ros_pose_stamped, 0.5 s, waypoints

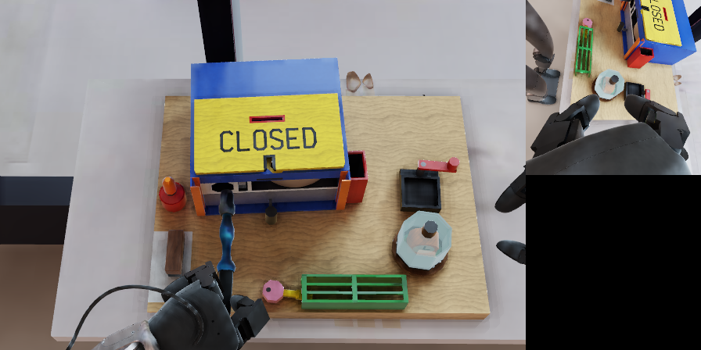R 303 -242 187, 22 63 -74, 95 3 31, 30, tips -12 57 127, -12 95 125, -47 34 57. L 231 65 97, 49 -19 -85, 4 -97 24, 13, tips 23 67 118, 26 87 123, 51 33 44. Camera 3 2 892, 45 3 -89, 4 -100 -1
right_pose: {position: {x: 0.3032, y: -0.2420, z: 0.1871}, orientation: {x: -0.611, y: -0.706, z: -0.334, w: 0.132}}
right_gripper: {position: 0.0299}
right_thumb: {thumb_x: -0.0118, thumb_y: 0.0568, thumb_z: 0.1273}
right_index: {index_x: -0.0125, index_y: 0.0953, index_z: 0.1246}
right_middle: {middle_x: -0.0473, middle_y: 0.0342, middle_z: 0.0568}
left_pose: {position: {x: 0.2313, y: 0.0655, z: 0.0969}, orientation: {x: 0.960, y: 0.051, z: 0.252, w: 0.112}}
left_gripper: {position: 0.0130}
left_thumb: {thumb_x: 0.0226, thumb_y: 0.0669, thumb_z: 0.1184}
left_index: {index_x: 0.0263, index_y: 0.0865, index_z: 0.1229}
left_middle: {middle_x: 0.0511, middle_y: 0.0331, middle_z: 0.0444}

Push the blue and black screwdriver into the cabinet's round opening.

right_pose: {position: {x: 0.3031, y: -0.2444, z: 0.1885}, orientation: {x: -0.612, y: -0.704, z: -0.334, w: 0.133}}
right_gripper: {position: 0.0365}
right_thumb: {thumb_x: -0.0118, thumb_y: 0.0572, thumb_z: 0.1272}
right_index: {index_x: -0.0122, index_y: 0.0945, index_z: 0.1244}
left_pose: {position: {x: 0.2338, y: 0.0663, z: 0.0883}, orientation: {x: 0.960, y: 0.068, z: 0.250, w: 0.108}}
left_gripper: {position: 0.0000}
left_index: {index_x: 0.0264, index_y: 0.0866, index_z: 0.1229}
left_middle: {middle_x: 0.0510, middle_y: 0.0332, middle_z: 0.0443}
